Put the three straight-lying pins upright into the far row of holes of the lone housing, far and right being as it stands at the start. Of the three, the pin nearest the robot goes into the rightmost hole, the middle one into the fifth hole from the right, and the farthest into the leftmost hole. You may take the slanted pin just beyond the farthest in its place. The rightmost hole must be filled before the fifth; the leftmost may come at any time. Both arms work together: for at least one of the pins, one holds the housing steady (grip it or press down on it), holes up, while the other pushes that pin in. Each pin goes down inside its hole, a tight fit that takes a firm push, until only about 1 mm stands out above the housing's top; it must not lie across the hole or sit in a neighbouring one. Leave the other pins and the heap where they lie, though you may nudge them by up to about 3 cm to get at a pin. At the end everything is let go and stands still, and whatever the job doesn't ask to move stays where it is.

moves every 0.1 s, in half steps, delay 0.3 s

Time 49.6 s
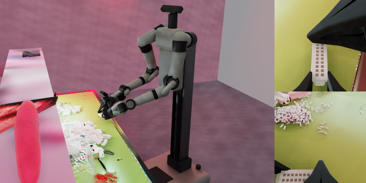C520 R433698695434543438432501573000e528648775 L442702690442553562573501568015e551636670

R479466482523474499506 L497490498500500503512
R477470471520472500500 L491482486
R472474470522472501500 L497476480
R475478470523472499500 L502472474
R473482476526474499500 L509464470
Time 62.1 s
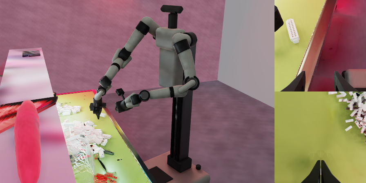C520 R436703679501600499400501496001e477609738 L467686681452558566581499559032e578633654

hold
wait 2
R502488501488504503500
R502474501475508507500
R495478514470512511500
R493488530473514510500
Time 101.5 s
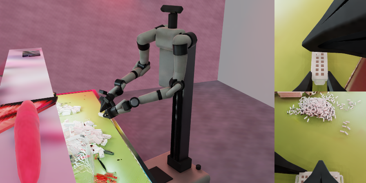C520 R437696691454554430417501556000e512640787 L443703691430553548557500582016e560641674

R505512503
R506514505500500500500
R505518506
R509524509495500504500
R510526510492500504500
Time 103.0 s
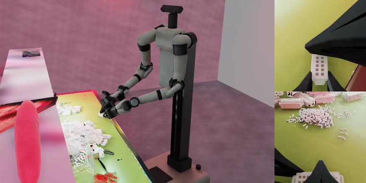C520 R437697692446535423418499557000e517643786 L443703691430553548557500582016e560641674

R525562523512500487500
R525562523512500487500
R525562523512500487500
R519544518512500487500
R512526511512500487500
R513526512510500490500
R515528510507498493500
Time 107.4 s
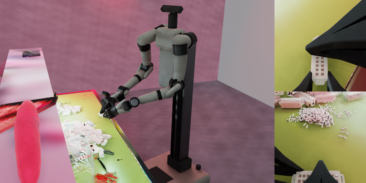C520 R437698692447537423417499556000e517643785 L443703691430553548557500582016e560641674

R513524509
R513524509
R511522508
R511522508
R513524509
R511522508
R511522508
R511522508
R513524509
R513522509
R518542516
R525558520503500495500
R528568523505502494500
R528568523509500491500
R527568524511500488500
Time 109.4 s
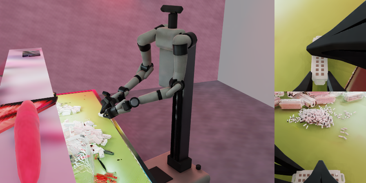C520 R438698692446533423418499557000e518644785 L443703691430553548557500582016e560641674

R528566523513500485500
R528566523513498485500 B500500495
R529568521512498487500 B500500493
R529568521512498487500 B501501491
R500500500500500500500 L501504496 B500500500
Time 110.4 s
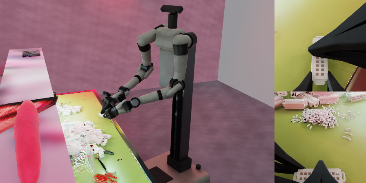C520 R439698691447534422417499556000e518644785 L444703690430553547556500583016e561641674

R499506502
R508530509506498495500
R515548516510498490500
R518562519513498490500
R523572522515498486500
R523570522515500486500
R523570522515500486500
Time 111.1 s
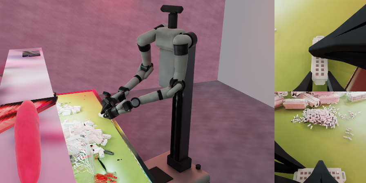C520 R439698690447534422417499556000e518644784 L444703690429553547555500583016e561641674

R523570522514500488500
R525570523514500488500
R524570525514500488500
R524570525515500486500
R524570525515500486500
R525570523515500486500
R525570523515500486500
R524570525515500486500
R524570525515500486500
R524568525515500486500
R525570526515500486500
R525570526515500486500
R517546518515500486500 L502502504
R506522509515500486500
R506522512513500490500
R509524512508498493500
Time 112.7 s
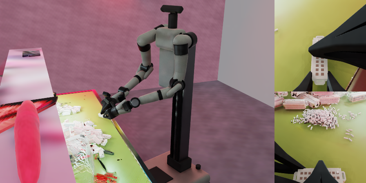C520 R438698690447534422417499556000e517644784 L444703689429553546555500584015e561641674

R509524512505500496500
R509524512505500496500
R510524510504500495500
R510524510504500495500
R509524512505500496500
R509524512505500496500
R510524510505500496500
R509524512504500495500
R509524512504500495500
R509524512505500496500
R507524510505500496500
R515544516505498496500
R520560520505498496500
R522572524508498493500
R522572524510500490500
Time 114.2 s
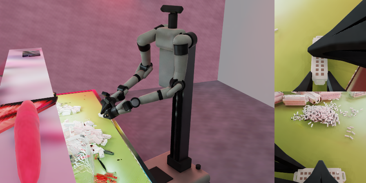C520 R439698690449539423417500555000e516643785 L444703689429553546555500584015e561641674

R522570524511500488500
R522570524514500488500
R522570524514500488500
R521570526514500488500
R522572527514500488500
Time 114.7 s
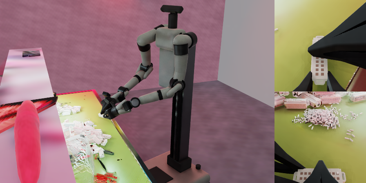C520 R439698690448534421416499555000e517643784 L444703689429553546555500584015e561641674

R521570526514500488500
R522570524514500488500
R522570524514500488500
R512546517514500488500
R503522510512500487500
R504524511512500487500
R506526512508500493500
R506526512506500495500
R506526512505500496500
R506526512505500496500
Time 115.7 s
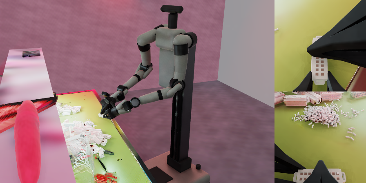C520 R438698689450539423416500554000e516643785 L444703689429553546555500584015e561641674

R506526512505500496500
R506524512505500496500
R506524512505500496500
R506526512505500496500
R506526512506500495500
R506524512505500496500
R506524512505500496500
R506526512505500496500
R504518508505500496500 L500500503
R499510504505500496500
R497502500505500496500 L500498503
R495494496 L499498504
R495484496
R495476496
R491472496512492501514 L496498502500500500518
R486472492523482500509 L495498496500500500518
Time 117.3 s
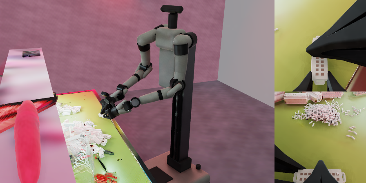C520 R439698689451542424416500554000e515643785 L444703689429553546555501583015e561641674

R472472484526478502506 L498494493500500500513
R464474478525476504500 L498490486
R464484478526476502500 L509486482
R463490482527476500500 L513478480
R462488484527476500500 L518476479
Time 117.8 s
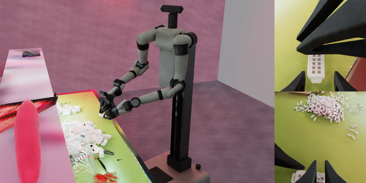C520 R437696689461557428410495544009e507639787 L445703690431554548556499583032e562641674

R462484481526476502500 L523480480
R462486481526478502500 L537472478499512502500
R462486481527478500500 L551462475497526500500
R472484484514486501500 L532474477496518499500
R472478477512486501500 L526468472494518501500
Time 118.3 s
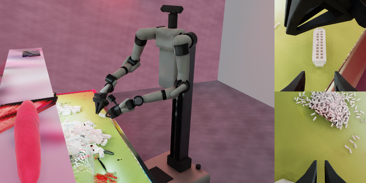C520 R432697686477575438403489523009e492631781 L451699687431554549557499582032e568641670

R477490478520480500500 L537454478497526500500
R476486479514486501500 L528466473494520501500
R470476473513486502500 L530466470493520502500
R475488476521480498500 L538456476496526502500
R480488480514486501500 L528466476496518502500
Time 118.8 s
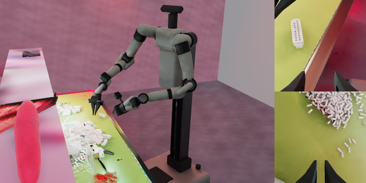C520 R427699685487587452401488506009e481623773 L463693683445557561573497569032e576637661

R472476471512486501500 L502480481495506504500
R475486474521480498500 L490486493
R470488473526476499500 L490488497
R469478462523474500500 L490488497
R478486463524474498500 L490488497
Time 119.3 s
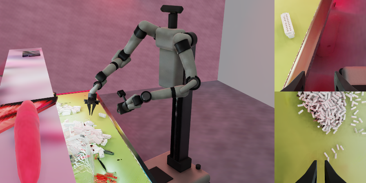C520 R422699685494594467401491492009e475616762 L470689680454559566581497559032e580632654

R487496468525476496500 L492490497
R500502467522476497500 L494494498
R506504465517480498500 L497498498
R506502469514484498500
R510504470507490498500
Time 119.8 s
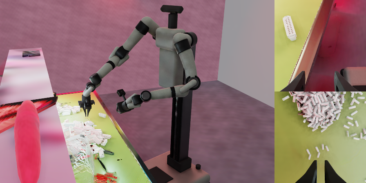C520 R416701683500600492404498471009e474607741 L469687680453558566581499558032e579632654

R517510470500492497500
R517516480498496496500
R506508485
R503500480
R504496475496496499500
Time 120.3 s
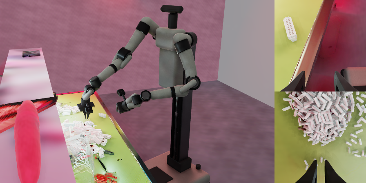C520 R417704681501600502407501463009e478607728 L469687680453558566581499558032e579632654

R506496482
R505494484
R502494487
R501494488
R501494488
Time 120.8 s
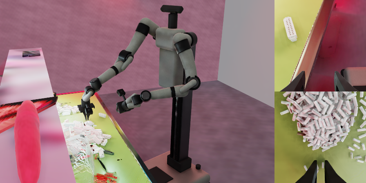C520 R417705680501600502407501463009e480611727 L469687680453558566581499558032e579632654

R500494490
R498496493
R499498494
R499498494
hold
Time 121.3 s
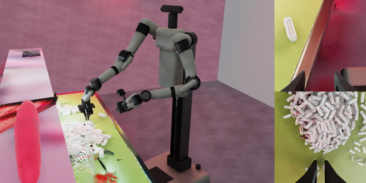C520 R417705679502600501407502463009e480611727 L469687680453558566581499558032e579632654

R498502503
R498502503
hold
hold
hold
hold
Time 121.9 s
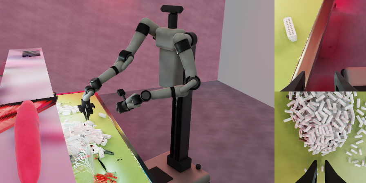C520 R417704678502600500407502462009e480611726 L469687680453558566581499558032e579632654

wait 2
R501504498
R498508499
R501510498
R507512498
R508510496
R502506497
R501506498
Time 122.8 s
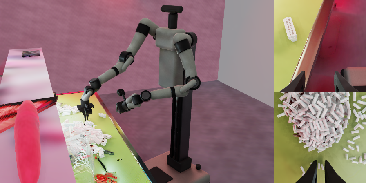C520 R416705679501600500407501463009e482612725 L469687680453558566581499558032e579632654

R503508500
R501508498
R502508501
R502508501
R503508500
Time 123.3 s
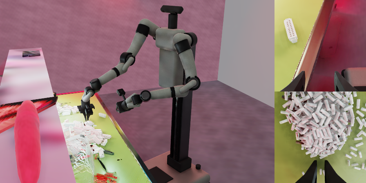C520 R417705678501600500407501462009e483613724 L469687680453558566581500558032e579633654

R502508501
R502508501
R502508501
R502508501
R503508500
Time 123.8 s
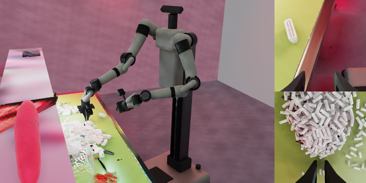C520 R417705678501600500407501462009e483613723 L468686680453558566581500558032e579633654

R503508500
R503508500
R502508501
R503508502
R503508502
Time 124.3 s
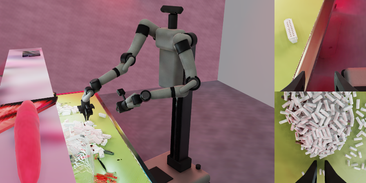C520 R417705678502600501407502462009e484613723 L469686680453558566581500558032e579633654

R502508504
R502502504
R502498504
R502494504
R500492503
R497492508
R497496508
R494498508
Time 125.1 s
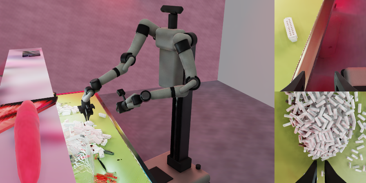C520 R418705678503600500408502462008e484613723 L469687680453558566581499558032e579632654

R494502508
R494502505
R495504504
R495506504
R495506504
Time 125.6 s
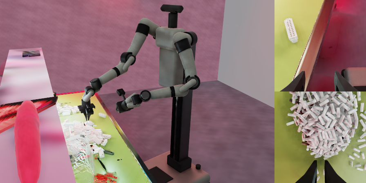C520 R418705678503600500408503462008e484612723 L468686680453558566581500558032e579632654

R499508502
R502508497
R502508497
R501508498 L501504498
R501508498
R503508500
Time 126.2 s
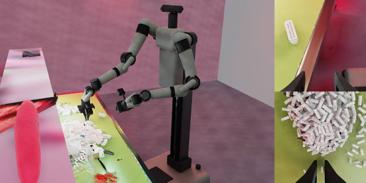C520 R417705679502600500407502462008e484613723 L468686680453558567582500558032e579632654

R502508501
R502506501
R502506501
R502506501
R502506501
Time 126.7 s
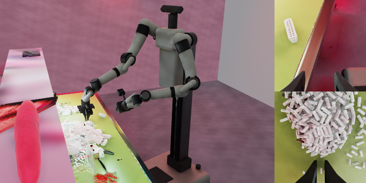C520 R417705679502600500407502462009e484613723 L468687680453558566581500558032e579633654

R502506501
R502506501
R502506501
R502506501
R502506501
R502506501
R502506501
R502508501
R502508501500500500495
R502508501500500500495
R502502504
R502502507
R501502506
R503502502
R502488504
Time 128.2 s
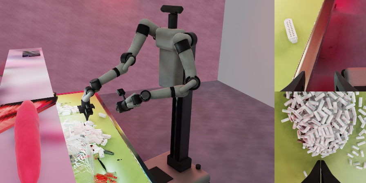C520 R417705679502600500407502462001e484613723 L469687680453558566581499558032e579632654

R502476504
R498476503
R495484504e470438487 L500494500e501502498
R495492504e470448487 Le502510497
R488488503 L500508497
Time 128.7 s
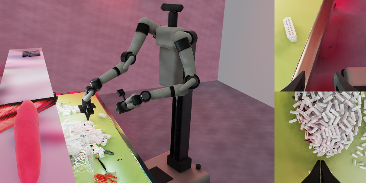C520 R419704679503600500408503462001e484611723 L469687680453558567582499558032e578631655

R482492504 L504514495
R492500504 L501506498
R501504506
R499502504
hold
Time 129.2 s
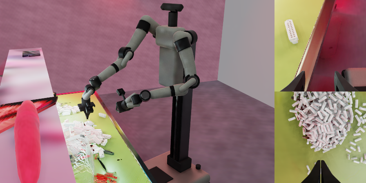C520 R418702678502600499407501462001e480604722 L468686680453558566581500558032e578630655

hold
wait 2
R499486502488506503500
R503472502475514504500
R498458503468518506500
R488452499467518508500
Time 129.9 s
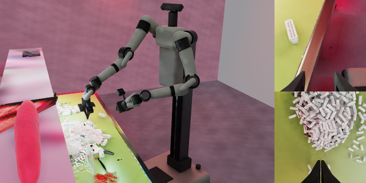C520 R419703679502600499407501463001e480602722 L468686680453558566581500558032e578630655

R508474503465520506500
R517496508466520502500
R517504510482510497500
R508496506496504499500 L498488503
R501492496 L496494502
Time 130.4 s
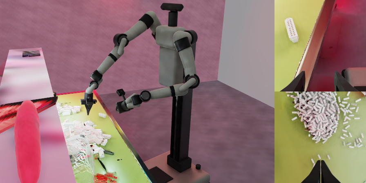C520 R420696680495596472403489479001e472582724 L469687679453558566581500558032e578630655

R500494493 L498504499
R505498494 L501506498
R504498495 L501504498
R505498496
R504498495
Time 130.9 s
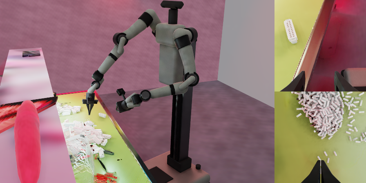C520 R421697682495595468402489483001e472581726 L468686680453558567581499558032e577627656

R502498497
hold
hold
hold
R500498497e500502500
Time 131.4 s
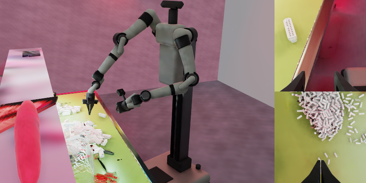C520 R421697681495594468402489483001e472581726 L469687680453558567581499558032e577627656

R498500489500498497500e503508500
R494500478499496494500e505518496
R493500472500496490500e508528496
R493500470501498488500e511534496
R492500471500498487500e515542494
R492498474501500486500e519546494
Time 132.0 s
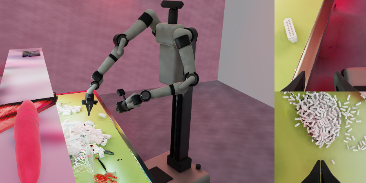C520 R420697678497594466402491482001e473584726 L469687680453558567581499558032e577627656

R491496486502504484500e522550494
R492492494500506483500e525550494
R494490505502508481500e526550495
R496490519503510482500e528548496
R500490527502514481500e531544496
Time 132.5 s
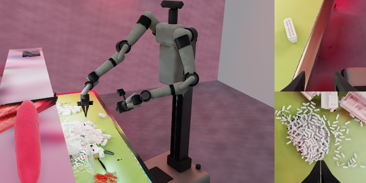C520 R417695671507594466401502483001e477594724 L469687680453558567581499558032e577627656

R504488535502514481500e530542497
R506488539500514483500e528540499
R508488539500514483500e527532498
R511494538502514484500e520524500
R508494533501512488500e517518500
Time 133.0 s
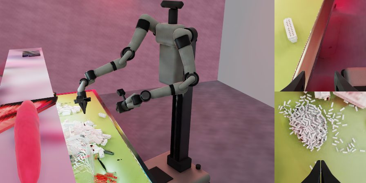C520 R415691677517592465401516494001e483606723 L469687680453558567581499558032e577627656

R506492519500506493500e514512498
R504496511e507504498
R502498507
R502496504
R502498504
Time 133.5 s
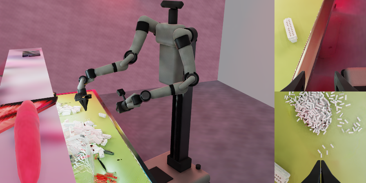C520 R416690683522590464403525502001e487611723 L469687680453558567581499558032e577627656

R502496504
R501496506
R499498504
hold
hold
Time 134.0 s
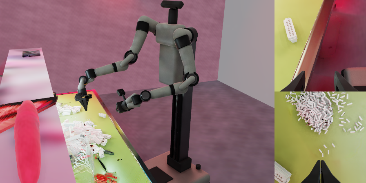C520 R416690683523590464403525502001e488611723 L469687680453558567581499558032e577627656

R498500503499502502500e504504501
R486504512498506506500e507512508
R469510524496512515500e508522519
R453516540496518522500e511534528
R442516551494522528500e514544541
R440514557493524532500e521550548
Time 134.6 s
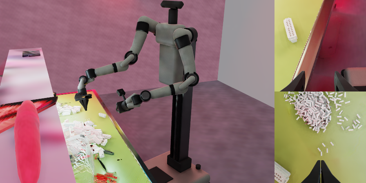C520 R415690684520590462403524504001e489613725 L469687680453558567581499558032e577627656

R446510559491524536500e530556557
R458506553490522537500e538558563
R472502547488522536500e544558568
R491496536486520532500e548554573
R512492521483516530500e555550576
